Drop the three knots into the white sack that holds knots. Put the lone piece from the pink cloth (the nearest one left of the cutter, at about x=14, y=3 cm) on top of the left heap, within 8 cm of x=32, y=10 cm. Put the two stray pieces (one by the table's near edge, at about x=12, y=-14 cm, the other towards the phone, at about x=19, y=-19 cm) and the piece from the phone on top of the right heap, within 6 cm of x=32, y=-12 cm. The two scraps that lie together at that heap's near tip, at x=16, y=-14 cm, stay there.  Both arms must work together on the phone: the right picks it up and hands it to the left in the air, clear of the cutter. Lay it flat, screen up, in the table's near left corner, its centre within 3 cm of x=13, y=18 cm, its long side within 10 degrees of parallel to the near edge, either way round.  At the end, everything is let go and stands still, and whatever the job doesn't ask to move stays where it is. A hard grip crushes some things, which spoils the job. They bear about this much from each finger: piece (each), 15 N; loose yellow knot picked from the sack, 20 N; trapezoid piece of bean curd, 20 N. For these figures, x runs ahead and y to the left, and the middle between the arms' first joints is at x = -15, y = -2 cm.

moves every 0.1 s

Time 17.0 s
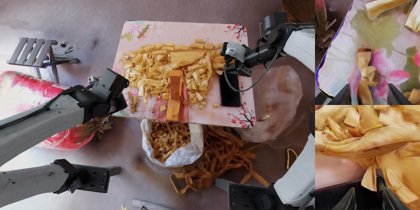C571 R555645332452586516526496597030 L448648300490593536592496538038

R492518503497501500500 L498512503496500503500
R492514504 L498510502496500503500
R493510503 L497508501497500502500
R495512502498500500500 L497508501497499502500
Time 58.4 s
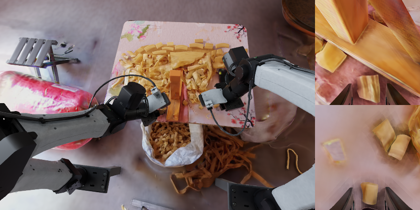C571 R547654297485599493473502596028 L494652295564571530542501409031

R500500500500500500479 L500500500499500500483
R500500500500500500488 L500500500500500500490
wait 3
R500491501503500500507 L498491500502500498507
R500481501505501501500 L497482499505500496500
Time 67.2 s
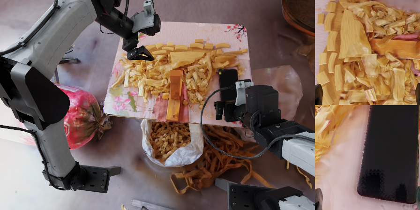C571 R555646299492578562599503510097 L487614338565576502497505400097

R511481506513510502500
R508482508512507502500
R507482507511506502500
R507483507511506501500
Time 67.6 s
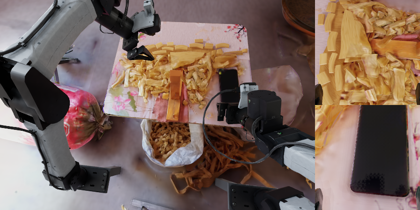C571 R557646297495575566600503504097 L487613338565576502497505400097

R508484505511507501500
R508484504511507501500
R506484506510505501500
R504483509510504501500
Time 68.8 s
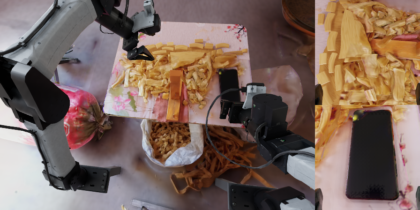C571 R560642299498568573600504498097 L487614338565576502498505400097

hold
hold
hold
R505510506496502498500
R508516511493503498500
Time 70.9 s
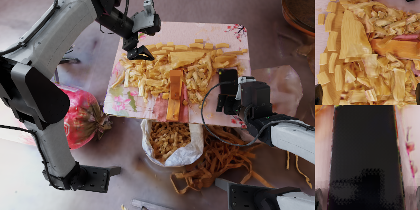C571 R561653306504578563600500494097 L487614338565576502498505400097

R500502502
R500502500
R500503499
R500501500
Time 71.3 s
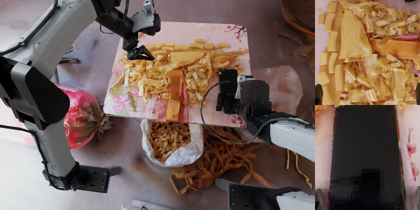C571 R561653307504578562600499494097 L487614338565576502498505400097

hold
hold
hold
R500501499500500500460
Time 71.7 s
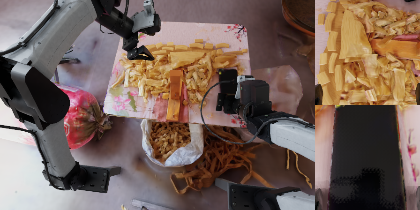C571 R561653307504578562600499495089 L487614338565576502498505400097

R500501499500500500460
R501501499500500500460
R501501499500500500460
R501500499500500500460
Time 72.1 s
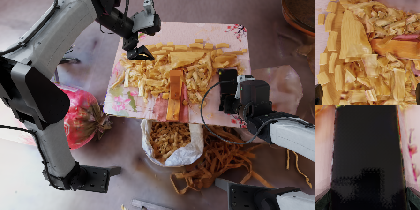C571 R561653307504578562600499495076 L487614338565576502498505400097

R501501499500500500460
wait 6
R500490497504500500490
R500480496507500501490
R495461496512495503490
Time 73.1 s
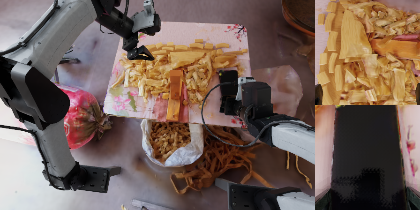C571 R562653305503578562600499495076 L487614338565576502498505400097

R489442502518491505490
R480440516517483505490
R473451524513478505490
R469468526506474503490
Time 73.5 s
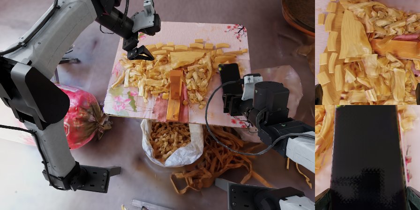C571 R559642305492572569600502509076 L487614338565576502498505400097

R466472528504471502490
R465472529504470502490
R464471528504469502490
R464471527504469502490
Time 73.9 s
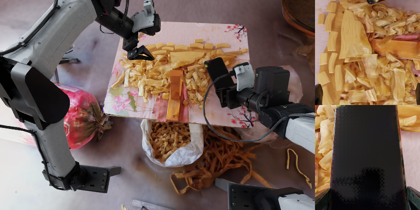C571 R551639311475575562594503534076 L487614338565576502498505400097

R464472525504469502490
R464473524504469502490
R464474522504469502490
R464474521504468502490
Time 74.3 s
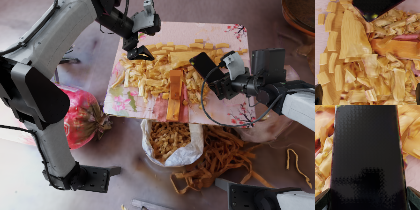C571 R544637317462576553584504555076 L487614338565576502498505400097

R465474520503468502490
R465474519503468502490
R465475517502468502490
R464476513502468502490
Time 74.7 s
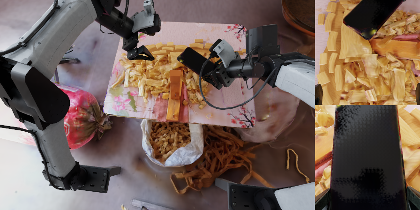C571 R537633325451577541566502575076 L487614338565576502498505400097

R463478510501468502490
R463479508500468503490
R463479505500469503490
R468481499499474504490
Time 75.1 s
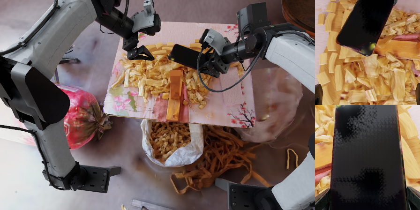C571 R530630333444579526542500591076 L487614338565576502498505400097

R471482494499478504490
R474483493498480504490
R475483495498482505490
R475483496499484505490
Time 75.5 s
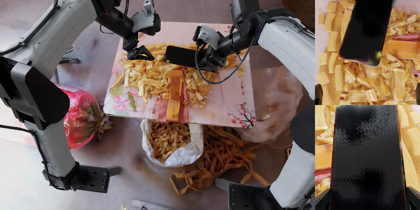C571 R527629335443580517529500596076 L487614338565576502498505400097

R478485493498486505490
R478484493498487505490
R477484494498487506490
R477484494498487506490
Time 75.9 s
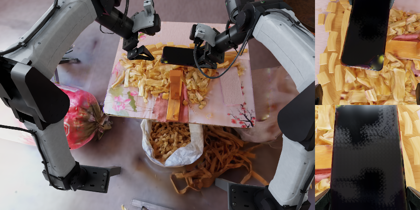C571 R525629336443581512519500598076 L487614338565576502498505400097

R479485491498490506490
R482486489497493507490
R484486488497495507490
R484485490498495507490
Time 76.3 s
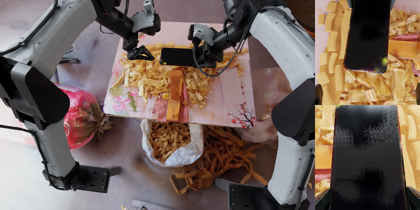C571 R524629336442581508514500599076 L487614338565576502498505400097

R484485492499496507490
R484485493499496507490
R485487494499497507490
R489489496499498505490
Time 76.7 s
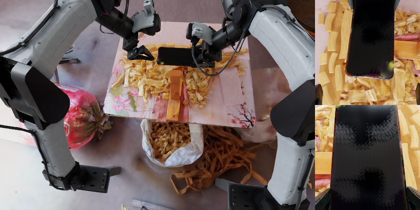C571 R520626335439579506511501599076 L487614338565576502498505400097

R494494497499499503490
R498498499
hold
R501502500
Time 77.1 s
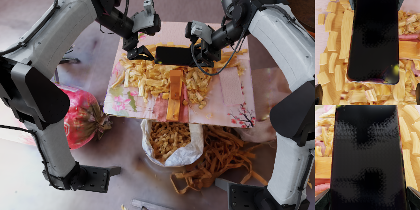C571 R519625334437578505510502599076 L487614338565576502498505400097

R501502501
R501502501
R501502501
R501501501
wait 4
L509509498499502501500
L516516498497503501500
L521521497497504501500
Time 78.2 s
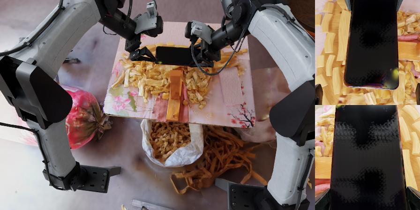C571 R519624335437578505510502599076 L490616338565576500495504400097

L519521498497504501500
L515515499498503501500
L511509501499502500500
L509506501
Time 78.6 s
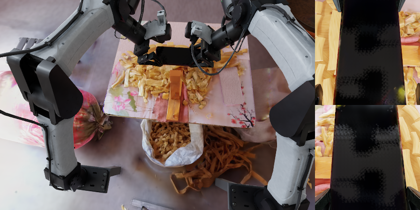C571 R519624334437578505510502599076 L495622337564577495492501400097

L507506500499501500500
L507505500
L507506500498501500500
L506507500
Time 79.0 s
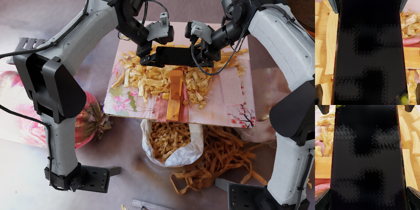C571 R519625334437578505510502599076 L497624337564577494490500400097

L507507499
L504505498
L503503498
L502503499
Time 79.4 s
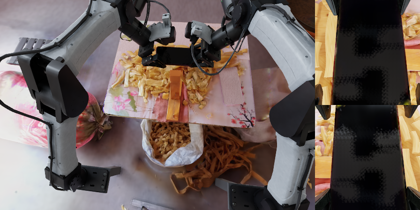C571 R519625335437578505510502599076 L498625337564577494490500400097

L501503499
L501503499
L501503499
L501503499
L501502499
L501502499
L500501499
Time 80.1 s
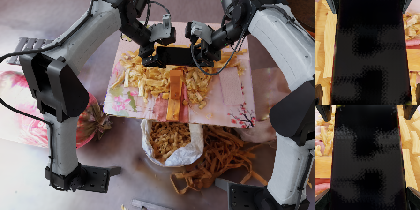C571 R519625335437578505510502599076 L498625337563577493490499400097

hold
hold
L500500499499501500460
L500500499499501500460
L500500499499501500460
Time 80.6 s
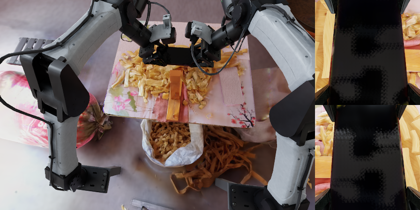C571 R520625335438578505511502599076 L498626337564577493490498400076

L500499500500500501460
L499498500500500501460
L499498500501500501460
R500499500501499501523 L499498500
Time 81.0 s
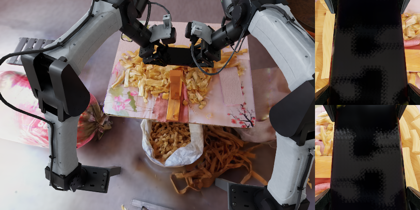C571 R520625335438578505511503599076 L498626337563577492490498401076

R500499500501499501523
R499499500501499501521 L499498500
L502496500
L503495501
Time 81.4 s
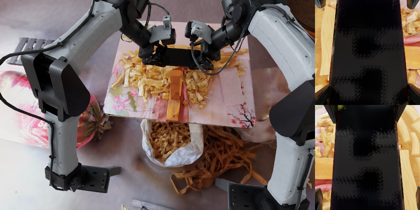C571 R519624335437577505510502599097 L497627336561578492490498400076

R502501499 L503495501
R501501499 L502495501
R507494498501502499500 L502495501
R513486497502503500500 L502495501
R523476495503506500500 L502495501
R531464494505508500500 L502496501
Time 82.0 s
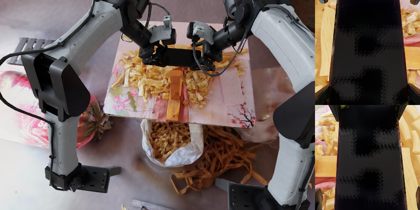C571 R520624334437577505511502599097 L498627336562578492490498400076

R536459495506510500500 L502496501
R538461492505511500500 L494496501
R538469488502512499500 L486497500
R537476486500513499500 L481498500
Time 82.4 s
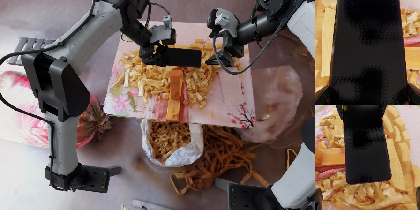C571 R533610331437576517521496598097 L497627337562578492490498401076

R531483488499512499500 L468498499
R525487490499511499500 L457495500
R521490492499509498500 L451491500
R516494495499507498500 L463487499502501498490
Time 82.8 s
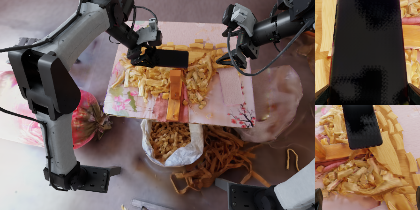C571 R539606328438575522529496596097 L485629339562578493492498400076

R512497497499505498500 L465489494502502498490
R508500497498504498500 L464493489500503498490
R507501497498504498500 L458495486499503499490
R506501497498504498500 L466493489500503499490
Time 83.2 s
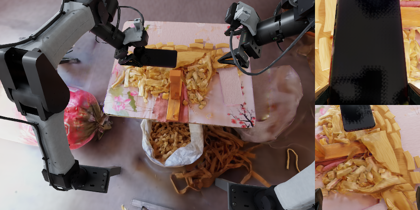C571 R540605328438575523531496595097 L474630339562578494491500400076

R506501497498503498500 L464494484
R506500498499503498500 L464496477
R505499499 L460498471499503499490
R503499499 L470495478
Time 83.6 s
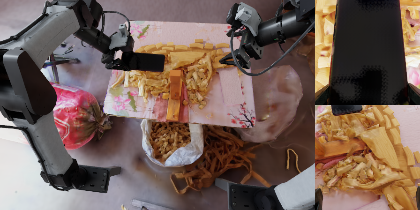C571 R542605328440576524533496594097 L464631336562578494490500400076

L471497474
L474500467
L472503457
L478499468
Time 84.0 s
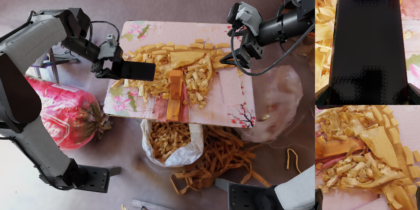C571 R542605328441577525534496594097 L454633327562578493490499401076

L481499469
L483502465
L482506454
L485503463
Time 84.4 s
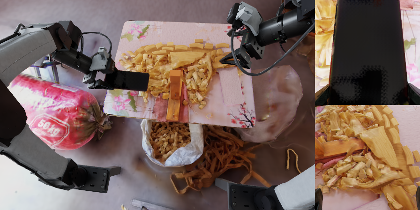C571 R542605328441577525534496594097 L449634319562578493489500401076

L485504465
L485508463
L483512454
L488507464
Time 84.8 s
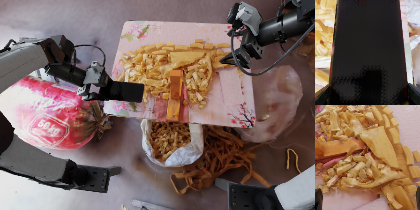C571 R542605328441577525534496594097 L444638307563578494490501401076

L491514473
L494520478
L494525476497500499490
L495523480497500500490
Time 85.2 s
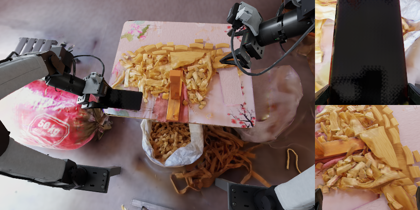C571 R542605328441577525534496594097 L442643303563578495489502401076

L497519487
L498518490
L498518489496500500490
L498516486494500500490
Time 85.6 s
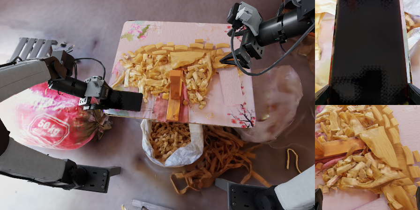C571 R542605328441577525534496594097 L442647303563578498489506401076

L498516485493500499490
L498516484492500499490
L498517483492500499490
L499517483492500499490
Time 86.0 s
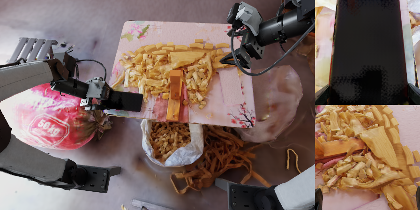C571 R542605328441577525534496594097 L442649304563578498489507401076

L499515483492500499490
L499512483492500499490
L499509483492500500490
L499508483492499500490
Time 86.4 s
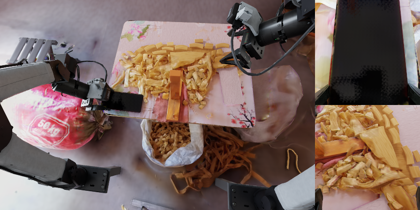C571 R542605328441577525534496594097 L442651304563578498488507401076

L499508483492499500490
L499508483492499500490
L499507484492499500490
L499504489494499500490
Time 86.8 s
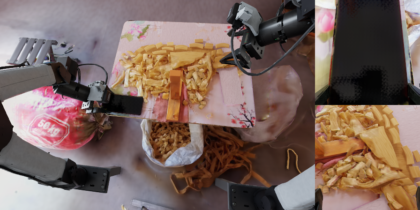C571 R542605328441577525534496594098 L442653301563578495488503401076

L499502492496500500490
L499500495
L499500496
L500500497
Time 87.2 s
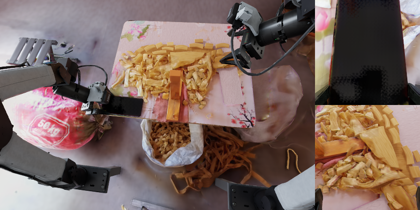C571 R542605328441577525534496594098 L441653300563577494489501401076

hold
hold
hold
hold
L500501500500500500523
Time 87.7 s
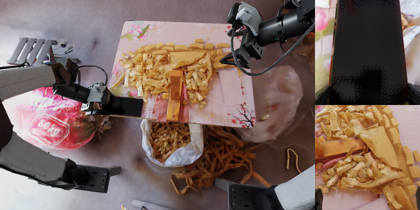C571 R542605328441577525534496594098 L441653299563577493489500401076

L500501500500500500523
L500500500500500500520
L500501501
hold
